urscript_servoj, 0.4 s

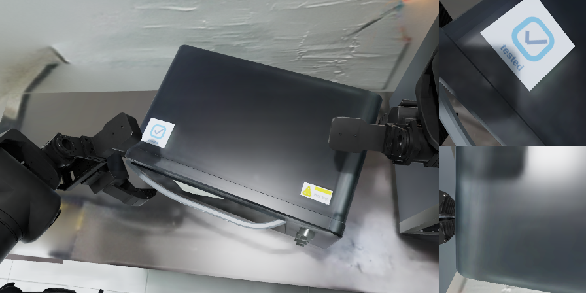R joints 90 -171 -74 -98 -95 71 -38, 431 19 225, 46 2 -89, 88 -8 46, 0. L joints 92 86 64 -98 31 15 -46, 337 490 192, 17 -30 -94, -87 -49 0, 86. Camera 153 196 883, 33 19 -92, 8 -98 -18
servoj([1.5743, -2.9791, -1.2934, -1.7164, -1.6536, 1.2388, -0.6670]) # right
rq_move(255) # right
servoj([1.6061, 1.4949, 1.1181, -1.7032, 0.5464, 0.2590, -0.8053]) # left
rq_move(22) # left

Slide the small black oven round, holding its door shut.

servoj([1.5816, -3.0042, -1.3183, -1.7053, -1.4891, 1.1754, -0.5307]) # right
servoj([1.5911, 1.4558, 1.0885, -1.7897, 0.5728, 0.2840, -0.8050]) # left
rq_move(33) # left
